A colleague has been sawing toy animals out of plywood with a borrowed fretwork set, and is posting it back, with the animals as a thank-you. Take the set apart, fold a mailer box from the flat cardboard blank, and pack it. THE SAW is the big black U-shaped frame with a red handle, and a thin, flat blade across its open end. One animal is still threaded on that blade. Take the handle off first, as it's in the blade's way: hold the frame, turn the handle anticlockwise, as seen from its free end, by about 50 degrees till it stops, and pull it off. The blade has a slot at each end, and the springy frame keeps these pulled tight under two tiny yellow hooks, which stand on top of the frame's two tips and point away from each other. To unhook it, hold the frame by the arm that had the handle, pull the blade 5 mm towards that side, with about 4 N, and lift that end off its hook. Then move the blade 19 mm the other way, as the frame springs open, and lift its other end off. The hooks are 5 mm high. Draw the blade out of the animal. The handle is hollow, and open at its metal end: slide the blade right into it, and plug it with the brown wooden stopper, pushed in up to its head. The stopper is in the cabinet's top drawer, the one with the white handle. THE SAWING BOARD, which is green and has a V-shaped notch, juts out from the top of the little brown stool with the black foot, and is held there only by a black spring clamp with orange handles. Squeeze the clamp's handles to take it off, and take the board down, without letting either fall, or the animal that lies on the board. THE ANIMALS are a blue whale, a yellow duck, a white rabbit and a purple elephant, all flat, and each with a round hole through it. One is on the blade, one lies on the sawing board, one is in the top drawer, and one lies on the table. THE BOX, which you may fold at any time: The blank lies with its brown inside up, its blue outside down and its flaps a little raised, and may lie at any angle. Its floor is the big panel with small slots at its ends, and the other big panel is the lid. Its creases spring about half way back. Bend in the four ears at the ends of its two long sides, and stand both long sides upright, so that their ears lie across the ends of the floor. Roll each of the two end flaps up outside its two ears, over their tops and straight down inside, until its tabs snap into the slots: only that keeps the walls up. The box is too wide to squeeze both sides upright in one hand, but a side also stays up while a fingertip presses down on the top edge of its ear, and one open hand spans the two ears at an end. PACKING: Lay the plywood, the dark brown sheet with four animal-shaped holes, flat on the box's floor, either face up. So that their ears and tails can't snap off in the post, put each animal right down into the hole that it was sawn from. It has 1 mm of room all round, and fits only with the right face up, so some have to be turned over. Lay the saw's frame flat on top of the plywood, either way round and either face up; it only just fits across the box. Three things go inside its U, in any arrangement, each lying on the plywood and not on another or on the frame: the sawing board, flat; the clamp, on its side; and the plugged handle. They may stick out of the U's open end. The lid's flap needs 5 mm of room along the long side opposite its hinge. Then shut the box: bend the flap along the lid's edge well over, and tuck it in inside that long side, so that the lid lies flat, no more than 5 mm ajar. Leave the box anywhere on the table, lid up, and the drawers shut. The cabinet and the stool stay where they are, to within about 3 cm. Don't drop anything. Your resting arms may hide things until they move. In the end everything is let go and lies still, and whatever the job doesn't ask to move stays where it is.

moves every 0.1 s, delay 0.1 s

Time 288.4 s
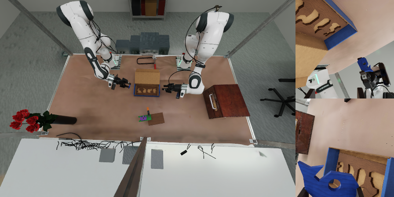C572 R451724357589541481456588482062e373600434 L534710345409535522464458417055e612607418

R547492480489495488490 L480494494507489518500
R547492480489495488490 L481494494507489518500
R548491479488495488490 L481494494507489518500
R547491479488496488490 L482495493506489517500
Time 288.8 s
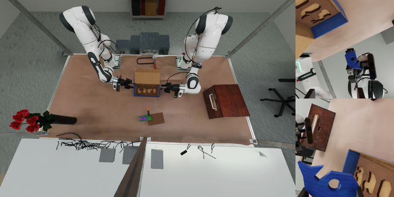C572 R464721354595528487469591471062e376604426 L528709346404521516477463410055e611609415

R548491479488496487490 L482495492506488517500
R549491479488496487490 L483494492507488517500
R548491478488496487490 L484494492507488517500
R547491477488496487490 L481495491504490513500
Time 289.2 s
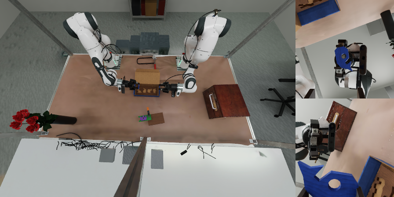C572 R476718353598517492481591463062e379609419 L523709346401509509488469406055e609610413

R544491478489497487490 L480495490500493509500
R539492479490498489490 L480494489498495506500
R533494481491499490490 L482493488497496505500
R524495483492500492490 L486495487497496504500
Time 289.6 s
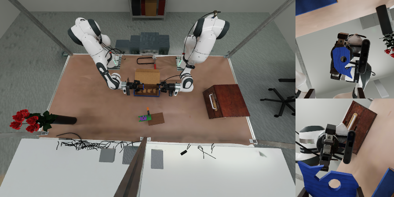C572 R489715350600506498494589456062e383615412 L518709348400503506493473404055e608612412

R515496485494502495490 L484496485497495503500
R508497487495503496490 L483497485497495503500
R504497489496503497490 L481498485497496503500
R502496490496503498490 L481498486497496503500
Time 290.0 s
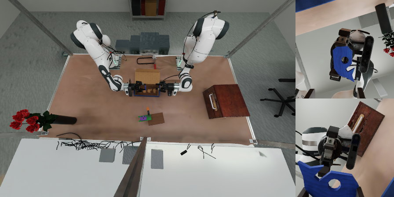C572 R493715349600502500498588453062e385619409 L515708348400502505494473404055e607612412

R502496490496503498490 L482499485497496503500
R502497490496503498490 L483499485497496503500
R501497491497503498490 L483500485497496503500
R501499492498503498490 L485500485497496503500
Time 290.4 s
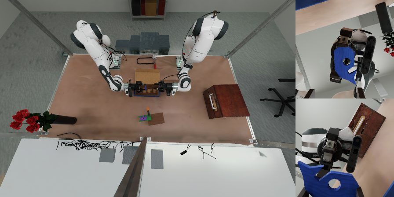C572 R493714348600501499498587451062e385619409 L512708348400502505494473404055e607612412

R500500495 L487500485497496503500
R499500497 L490500485497496503500
L492499484497496503500
L492499484497496503500
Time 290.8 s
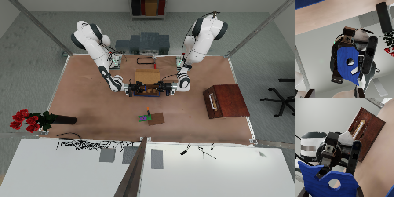C572 R493714346600500497498587450062e385620408 L511708347400501504495472404055e606613411

L493500487497497502500
L495501492
L497501496
hold
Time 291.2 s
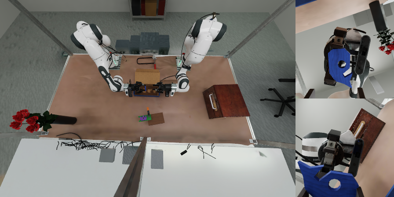C572 R493714346600500497499587450062e384620408 L509708344400500502498470405055e605614410

hold
L502498501
L502498501
L488504500
L476509498
L475510499501500499500
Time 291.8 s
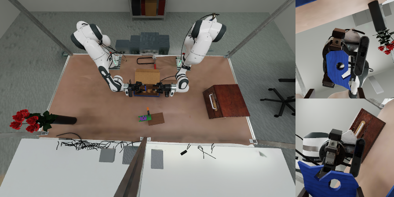C572 R493714346600500497499587450062e384620408 L507708344400500501499470405055e604615409

L471513498
L473514497
L476513496
L481511496
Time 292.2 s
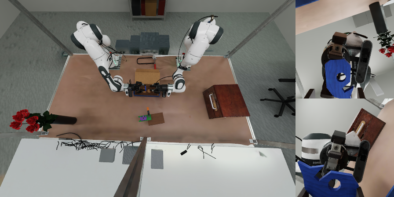C572 R493714346600500497499587450062e384620408 L500711344400500501499470405055e601617408

L484508497
L486506497
L487504498
L490503498
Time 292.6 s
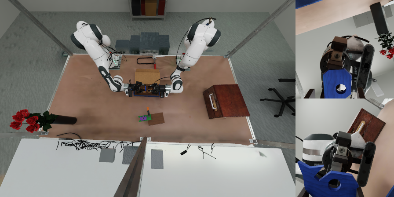C572 R493714346600500497499587450062e384620408 L495713343400500501499471404055e599619406

L490503499
L490503499
L491503499
L491503499
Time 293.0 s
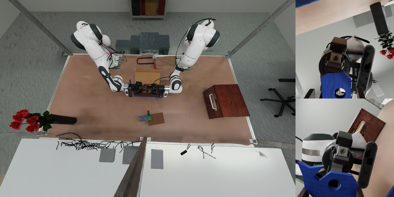C572 R493714346600500497499587450062e384620408 L492713343400500501498470405055e598620406

L491502499
L493502499
L495502499
L497503499
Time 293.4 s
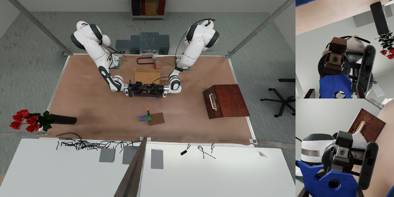C572 R493714346600500497499587450062e384620408 L491713343400500502498470405055e597620406

L498503499
L499502499
hold
hold
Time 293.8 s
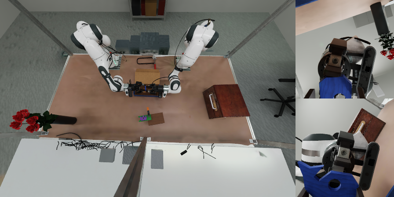C572 R493714346600500497499587450062e384620408 L490714343400500502498470405055e597621406

hold
L500500500500500499460
L500500500500500499460
L500500501500500499460
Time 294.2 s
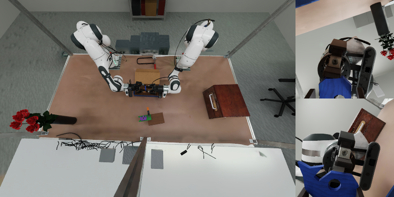C572 R493714346600500497499587450062e384620408 L490714343400501502498470405046e597621406

L501499501500500500461
L501499501500500500461
L501499500500500500461
hold
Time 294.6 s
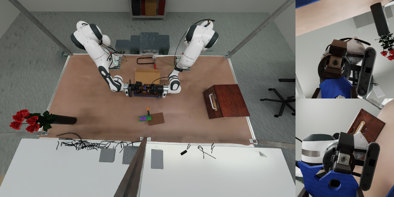C572 R493714346600500497499587450062e384620408 L490714343400501502498470405039e597621406

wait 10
R501501501500500501514
R501501501500500501513
R501501501500500501513
R501501501500500501509
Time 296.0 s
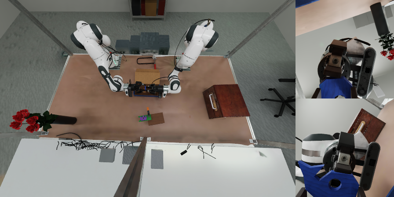C572 R493714346600500497499587450071e384619408 L490714343400501501498470405039e597621406

R499502498 L500499502
R497503495 L498499504
R497503495 L498499504
R497502496 L499499503
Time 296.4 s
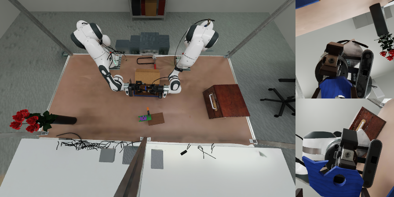C572 R494714347600501497498587450075e385619409 L490714343400501501498470405039e597621406

R498501497 L500499502
R499500498
hold
hold
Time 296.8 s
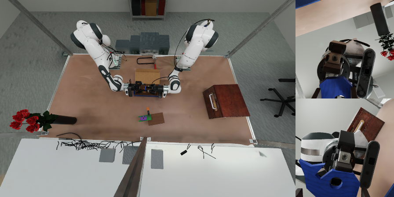C572 R493714346600501497498587450075e385619409 L490714343400501502498470405039e597621406

hold
R486500500
R471500501
R467500502
R459497504
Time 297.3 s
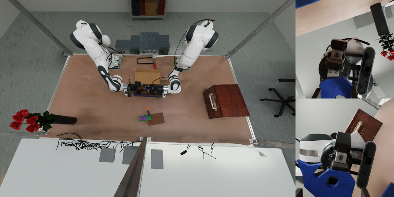C572 R489715345600501495496587451075e383618408 L490714343400501502498470405039e597621406

R454495506
R461494508
R463494508501500506500 L500501505496505495490
R465493508503502513500 L499502509492509490490
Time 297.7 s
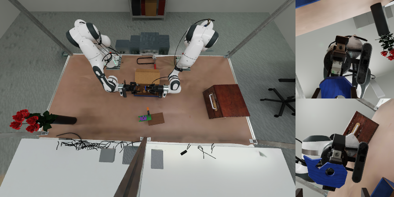C572 R476716344600502494496587452075e378615411 L490714343400501502498470405039e597620407

R465493508505503520500 L498503513488513485490
R463490508506503524500 L496503512486514482490
R461487508506504525500 L494503510485514481490
R460488508506505525500 L493505510484515480490
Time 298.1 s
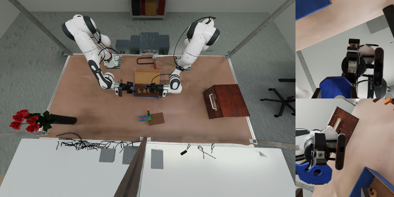C572 R466716344597523491475588459075e375608420 L490713348402515513482461410039e597617410

R461491508506505525500 L493507510484515480490
R462493508506505524500 L493508509484515480490
R463495507506505524500 L494508508484515481490
R464495506506505524500 L494508507483515481490
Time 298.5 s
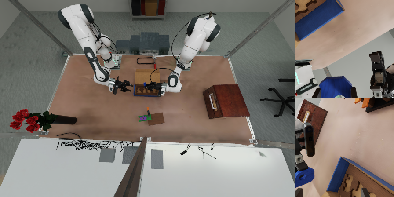C572 R453714344587548487450580467075e373601434 L489714354409535524461454420039e597614415

R464496506507505524500 L494508506483515481490
R465495505507505523500 L494507505483515481490
R465495505507505523500 L494507505483515481490
R464495505506505523500 L495506504483515481490
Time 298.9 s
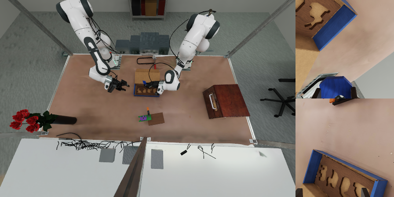C572 R441714343570570487429567478075e372597443 L489715358421554530442452435039e595612419

R464496505506505523500 L495506504483514481490
R465496505506505523500 L494506504483514482490
R464497504507505523500 L494506503483514482490
R463497503507505523500 L494505503483515482490
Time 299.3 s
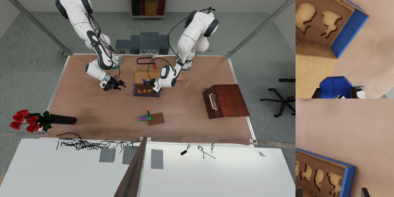C572 R432713344553584488415551486075e371596448 L488716362435569532427454449039e593610423

R461497502507505523500 L494506502483515482490
R462496503508505523500 L494506502483515482490
R463495503509505523500 L493512501482514482490
R464494502509505523500 L493516501482514482490
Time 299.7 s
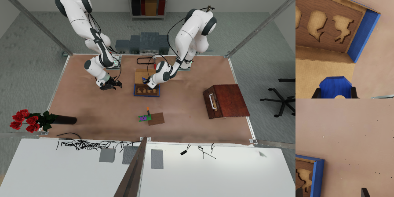C572 R419713344529595491404529495075e370595451 L488717366453583529413463467039e591610426

R464494500509505523500 L492524501482515483490
R463495499509505523500 L492531501483515483490
R475497499507503517500 L491539499483515482490
R487499497505501510500 L489545497483515482490
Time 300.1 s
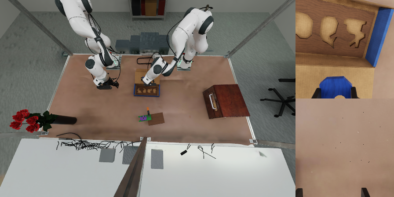C572 R407711345504600497400504504075e370595451 L489723372474594521404476487039e586611430

R496503497504500505500 L487548496482515482490
R498505497504499503500 L486546495483515484490
R498505497504499503500 L486536493486512488490
R499505496503498502500 L487531490489509490490
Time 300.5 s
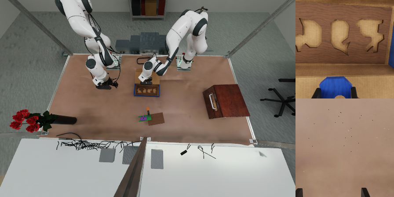C572 R406710345502600498400502505075e370595451 L488734375490599511401490501039e580614431

R500504495503499502500 L489526486490507492490
R501504496 L490523485491506493490
R501503497 L490519485492505495490
R501501499 L490517486493504496490
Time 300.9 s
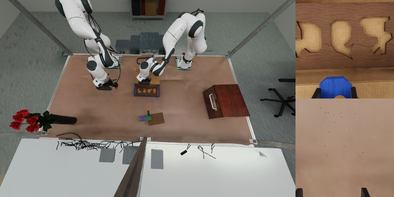C572 R406711344500600501400500504075e370596448 L488741376498600506400497507039e576618432

L490516485494504497490
R500498502 L490515485494503498490
R499497502 L490516485494503498490
R499498502 L490516485494503498490
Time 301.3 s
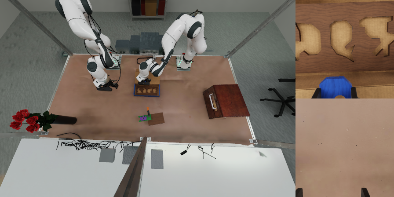C572 R406712343500600501400500503075e370596447 L488744376499600505400498508039e574619432

R499498502 L490515486495503498490
R499498502 L490512487495503498490
R499498502 L489509487495503498490
R499498502 L489507487495503498490
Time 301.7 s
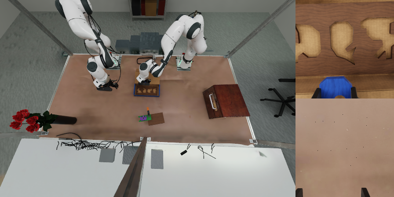C572 R406712343500600501400500504075e370596447 L488746376499600505400499508039e573620431

R499498502 L489507487495503499490
R499498502 L490507487495503498490
R499498502 L490506489496502499490
R499498502 L492505492497502499490
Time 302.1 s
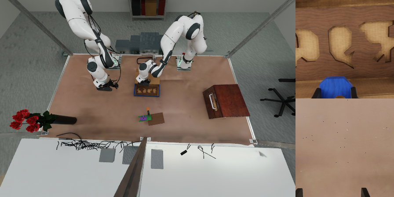C572 R406712343500600501400500504075e370596447 L486747373500600502401500510039e572622431

R499499503 L495503496
R499500503 L498500498
R499501503 L501498499
R499501502 L503497500
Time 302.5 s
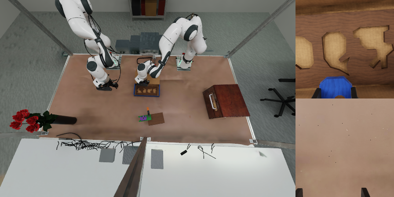C572 R406711344500600501400500504075e370596447 L484749372501600500401501511039e570624431

L503497501
L503497502
L502498503
L502498503
L502498503
L502498503
L502498503
L503498503
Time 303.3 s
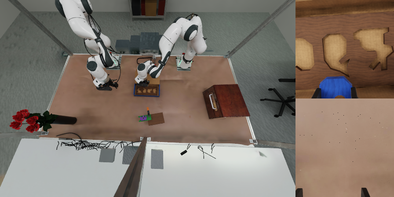C572 R406711344500600501400499504075e370596448 L484748372500600500401500511039e570624431

L503499503
L503500503
L503500503
L502500502
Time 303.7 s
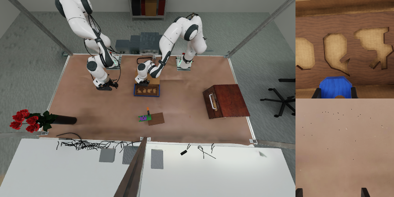C572 R406711344500600501400499504075e370596448 L485748372500600500401500511039e570623431

hold
hold
hold
hold
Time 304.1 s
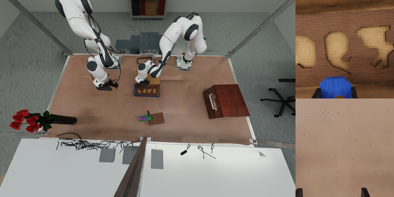C572 R406711344500600501400500504075e370596448 L485748372501600501401500511039e571623431

hold
L499503484500499500490
L498505470500498500490
L498506466
L495513463
L491521465500500500490
L489522474
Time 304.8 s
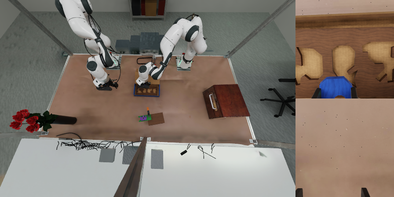C572 R406711344500600501400500504075e370596448 L488748364500600500400500507039e570625428

L488527481
L487528486
L487525489501503501490
L487523490500503501490
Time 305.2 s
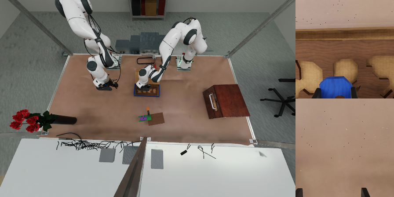C572 R406711344500600501400500504075e370596448 L488753361502600500400501506039e568629425

L488521490500503502490
L488519491500503502490
L488516491500503502490
L488515492500503502490
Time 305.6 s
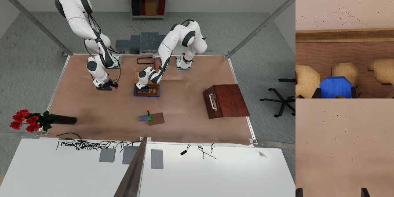C572 R406711344500600501400500504075e370596448 L487758360502600500400502506039e567631424

L488513492500503502490
L489513492500503502490
L489513492500503502490
L489513492500503502490
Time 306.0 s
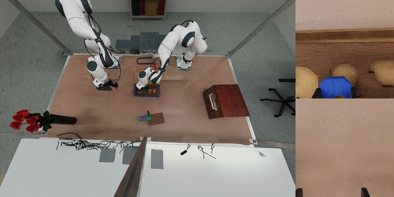C572 R406711344500600501400500504075e370596448 L487759360502600500400502506039e566632424

L489513492500502502490
L489513492500502502490
L489512492500502502490
L489510492500502502490
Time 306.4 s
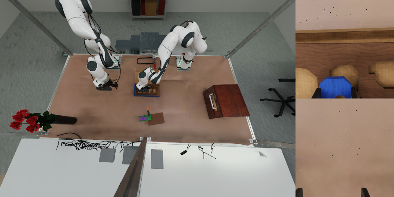C572 R406711344500600501400500504075e370596448 L487761360502600500400502506039e566633424

L489509492500502502490
L489508492500502502490
L490508493500502502490
L492507496
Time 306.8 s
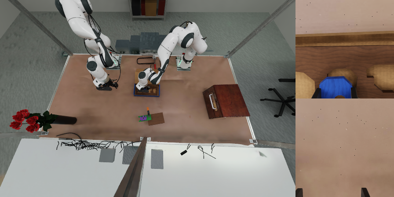C572 R406711344500600501400500504075e370596448 L486761359502600500400502507039e565634423

L494504498
L497501501
L499498502
L501497502
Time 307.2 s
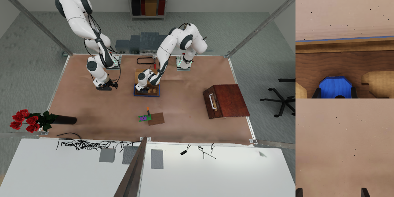C572 R406711344500600501400500504075e370596448 L484764358501600500400501509039e564637422

L502497502
L502497502
L502497502
L502497502
L502497502
L502497502
L503498502
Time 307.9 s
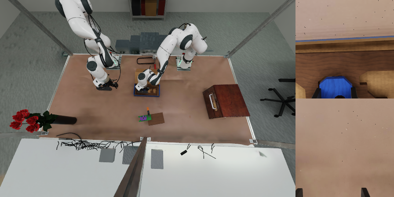C572 R406711344500600501400500504075e370596448 L484763358500600500400500508039e564637422

L503499502
L504500502
L504500502
L504500502
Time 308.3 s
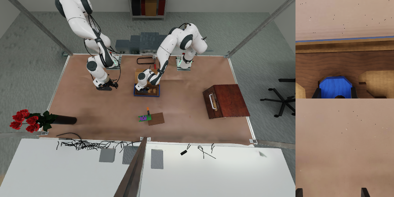C572 R406711344500600501400500504075e370596448 L484763358500600500400500508039e564637422

L503500502
L502500501
hold
hold
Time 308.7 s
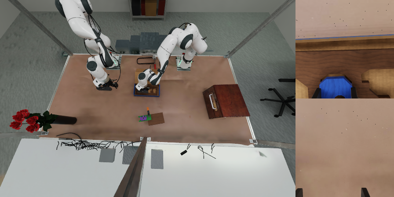C572 R406711344500600501400500504075e370596448 L485763358501600500400500508039e565636422

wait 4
L499501500
hold
L499502500
L499502500
L499504500
L499505500
L499506499
L498506499
L498507499
L497508499
L497507499
L497507498
L496507498
L496506498
L496506498
L496506498
L496505497
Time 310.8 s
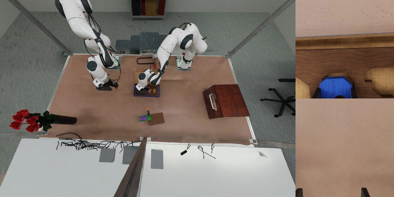C572 R406711344500600501400500504075e370596448 L485764359501600501400501508039e564636422

L496503497
L496502498
L496502498
L497502498
L498502498
